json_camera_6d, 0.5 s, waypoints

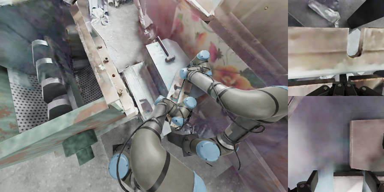R 419 -227 1008, -1 22 98, -37 91 -21, 88. L 263 158 909, -8 40 91, -35 85 -40, 0. Camera 895, 6 -27 -96
{"right": {"position": [0.419, -0.227, 1.008], "rotation": [0.931, 0.358, -0.074, -0.365, 0.907, -0.208], "gripper": 0.088}, "left": {"position": [0.263, 0.158, 0.909], "rotation": [0.935, 0.349, -0.067, -0.345, 0.847, -0.404], "gripper": 0.000}}

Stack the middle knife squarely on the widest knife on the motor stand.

{"right": {"position": [0.419, -0.249, 0.933], "rotation": [0.876, 0.472, -0.097, -0.482, 0.848, -0.223], "gripper": 0.049}, "left": {"position": [0.263, 0.136, 0.834], "rotation": [0.933, 0.354, -0.059, -0.352, 0.868, -0.351], "gripper": 0.040}}
